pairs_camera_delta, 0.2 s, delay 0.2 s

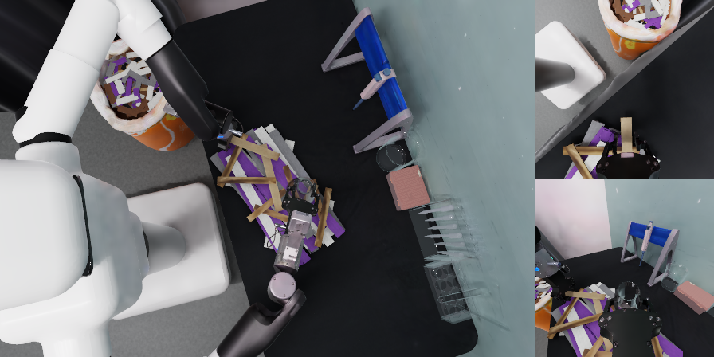R 92 24 976, 25 -88 41, 97 25 -4, 39. L -111 -118 1146, 6 9 99, 38 -92 6, 38. Camera 1154, 0 -16 -99

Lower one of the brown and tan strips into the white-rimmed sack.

R: position x=+0 y=-1 z=-7 rotation rx=+0.0 ry=+0.1 rz=+0.2 grip=-39 | L: position x=+0 y=+0 z=+2 rotation rx=+0.1 ry=+0.1 rz=+0.0 grip=-38
